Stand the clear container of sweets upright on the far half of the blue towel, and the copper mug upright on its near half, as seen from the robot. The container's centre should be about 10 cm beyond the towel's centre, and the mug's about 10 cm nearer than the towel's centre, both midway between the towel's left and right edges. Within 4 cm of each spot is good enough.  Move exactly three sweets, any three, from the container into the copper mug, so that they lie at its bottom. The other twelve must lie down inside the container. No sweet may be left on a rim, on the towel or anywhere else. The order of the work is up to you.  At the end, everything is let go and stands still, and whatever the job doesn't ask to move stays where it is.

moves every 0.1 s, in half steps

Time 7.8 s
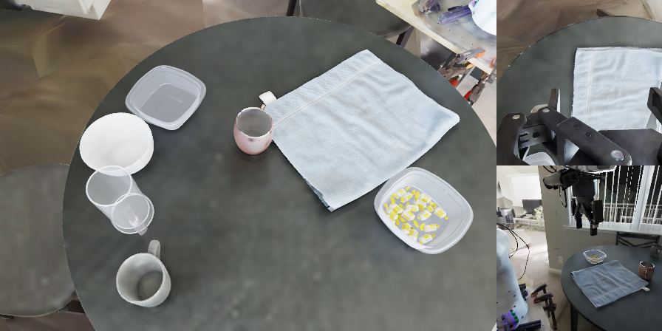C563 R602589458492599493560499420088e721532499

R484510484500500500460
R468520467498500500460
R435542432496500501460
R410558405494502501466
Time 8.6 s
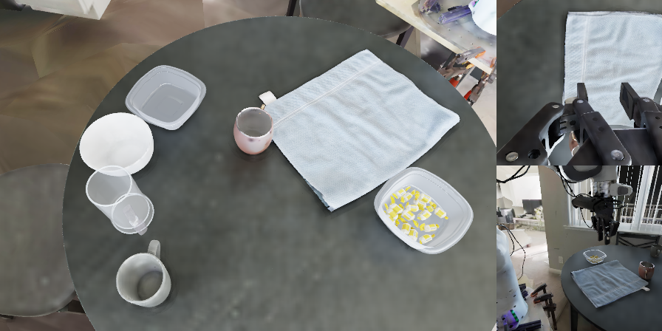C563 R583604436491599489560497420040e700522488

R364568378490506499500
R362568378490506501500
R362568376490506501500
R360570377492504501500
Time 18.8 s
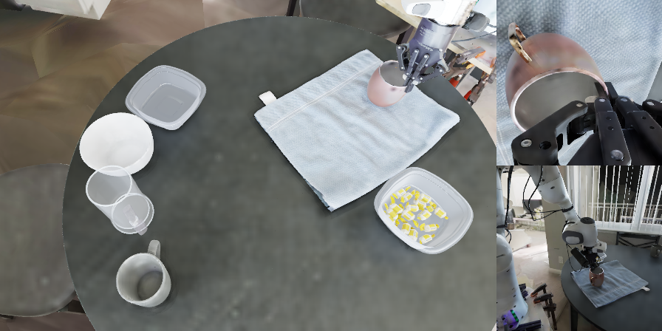C563 R595668391489595472559484421005e666524450

R484500486498498502529
R482498483498500502529
R482498483498500502526
R484498484496500501516
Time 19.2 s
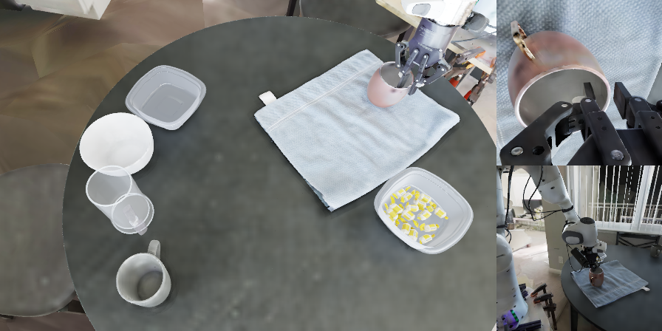C563 R594668391488595472559484421031e666524450

R486500486498498502507
R488502488
R491504493
R494506497
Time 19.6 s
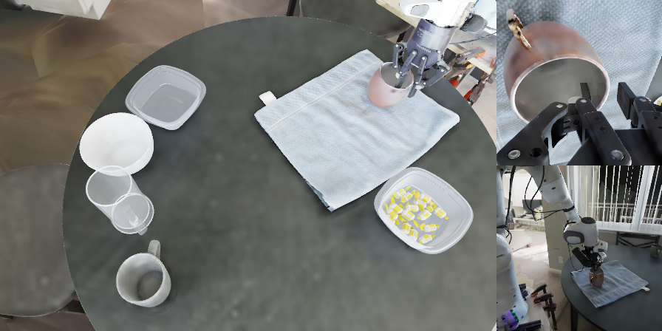C563 R593668389487595471559484421034e665525449

R498504500
hold
hold
hold
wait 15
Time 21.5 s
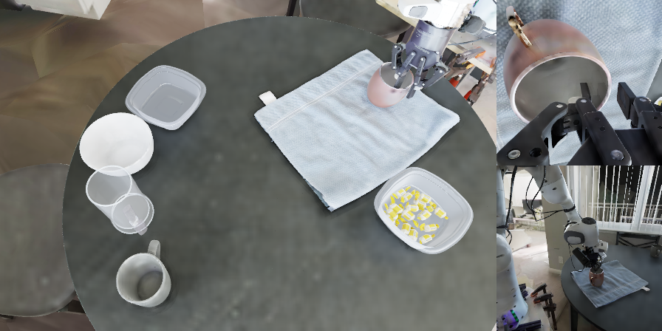C563 R592668389487595471560484421034e665525449

hold
R504500503
R504500503
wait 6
R503478506
R506454513
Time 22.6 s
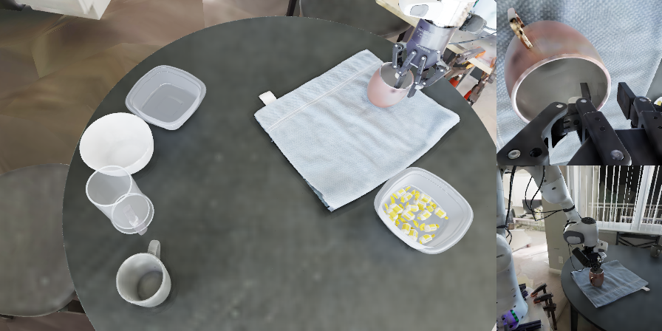C563 R593668389487595471560484421034e665525449

R508432513
R511418508499502496500
R502428470501502490512
R491444436502500486512
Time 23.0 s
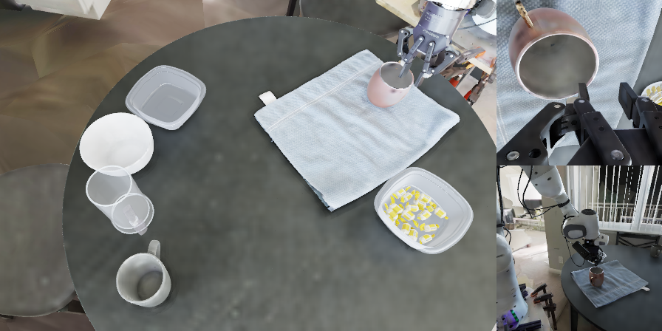C563 R593656388488595471561484423042e671522456

R471472389507498479509
R450496354510496475500
R433516329514494470500
R420534317517492468500
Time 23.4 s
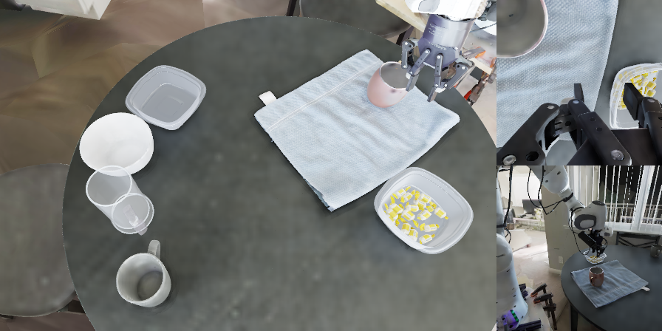C563 R590650369500596472563478425047e666524450

R416550317516494470500
R414562318516494472500
R426578346515496478500
R437590372514498484500
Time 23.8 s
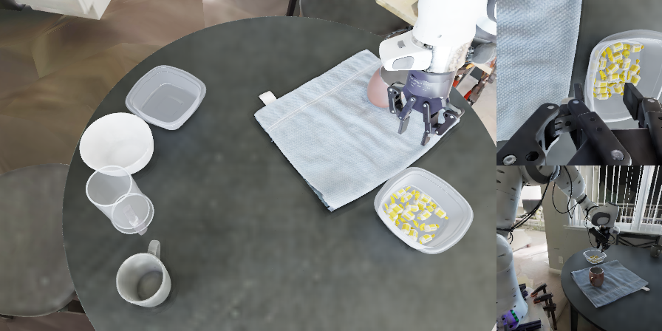C563 R583654345514596476563473428047e652536434

R455590415514502490500
R469582449511502493500
R477558475510504497500
R481536489508504499500
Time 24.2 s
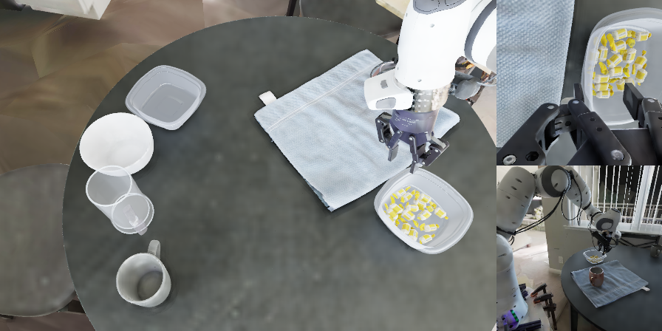C563 R580663337517596478563472428047e645546426

R484522496508504499500
R486516500508504499500
R490518501508504499500
R490520503508504499500
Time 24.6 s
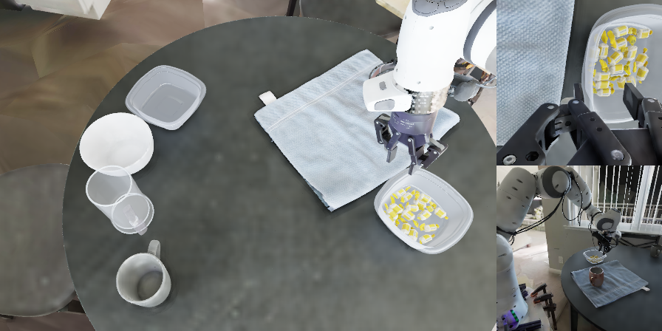C563 R579663337516596478563473427046e645547426

R492520503506504499500
R492516501
R494510501
R496502501
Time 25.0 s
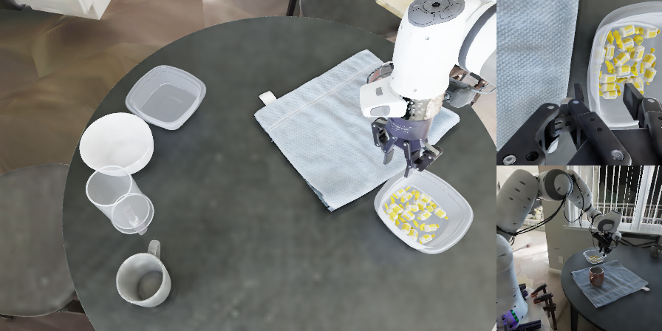C563 R578666337517597480562474426046e644549424

R498498502
R500494502
R499496504
R501496504
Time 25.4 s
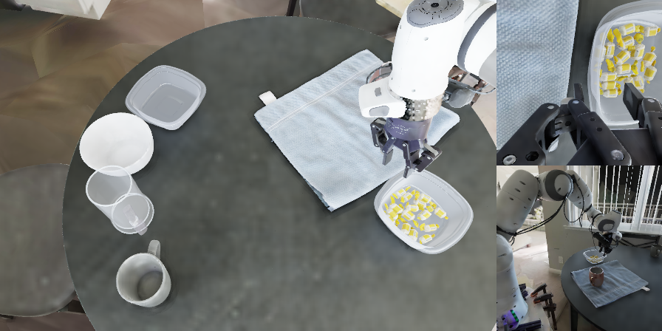C563 R578666336517597480562474426046e644549424

R501498504
R504498503
R504498503
R504498503
R504498503
R504498503
R504498503
R504498503
R504498503
R504498503
R504498503
R504498503
hold
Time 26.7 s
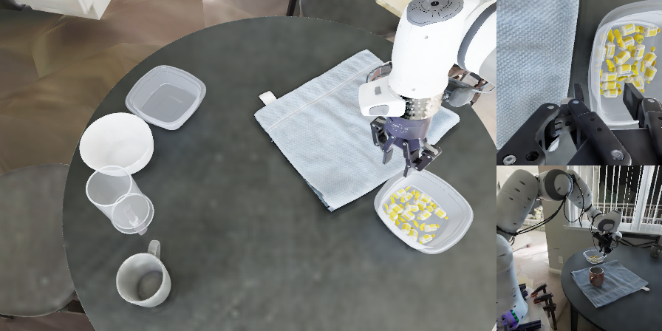C563 R578665337517597480562474426046e644549424

hold
hold
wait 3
R503526494
R506550489
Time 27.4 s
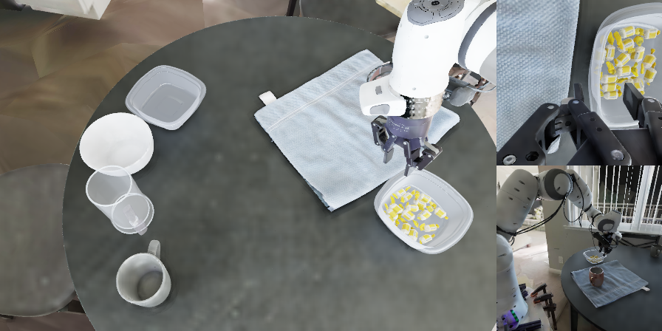C563 R579666337517597481561474425046e644549424

R506574485
R503592476
R500588474
R495574475
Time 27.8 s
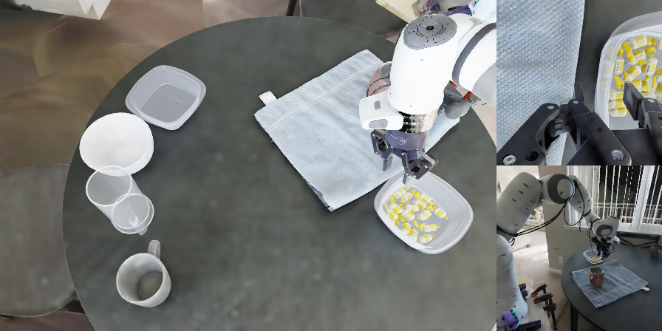C563 R581676337518597482561475425046e642552422

R491548477496502501460
R487526476496502501460
R483512475496502501460
R483508475494502503468
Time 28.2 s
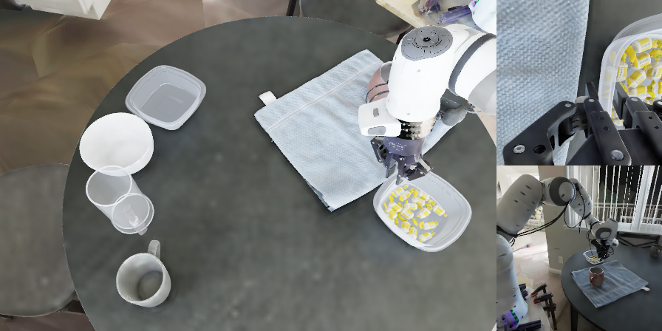C563 R582679337518597483561475425020e641554421

R483510475496502501478
R485510478496502501482
R487510480496502501483
R490510484496502501483
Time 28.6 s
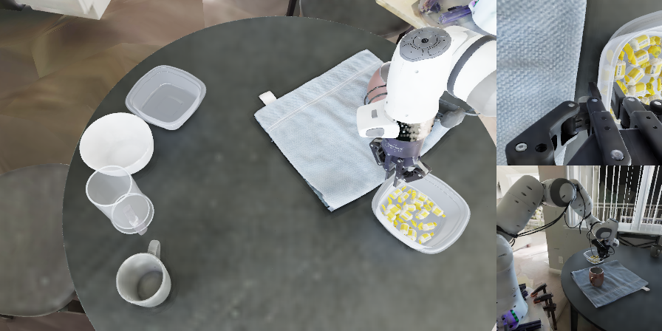C563 R580680335517597481561475425017e641555420

R493510489
R497510495
R498510498
R500508502
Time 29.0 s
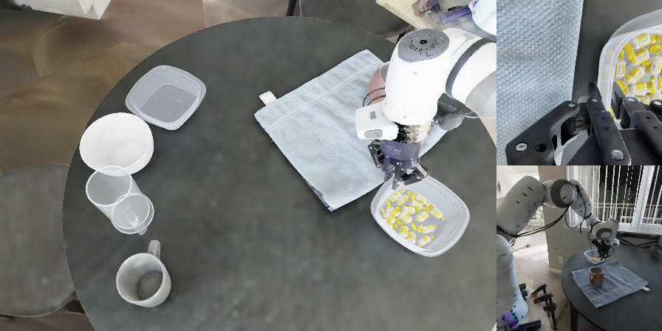C563 R579680334517597480561474425017e641556420

R502484502
R501460504
R503446505
R503432506
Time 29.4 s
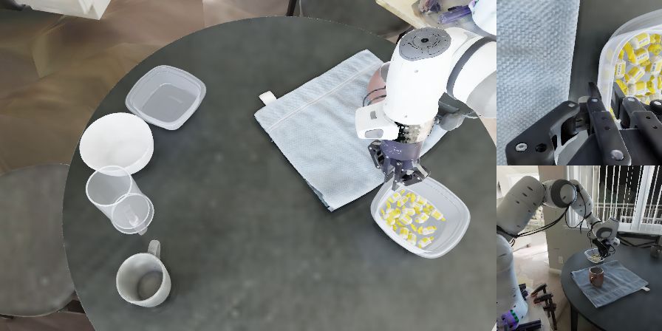C563 R579678332516596479561474425017e641556420

R508440513
R512450518
R513464522506500497490
R515474524506500497490
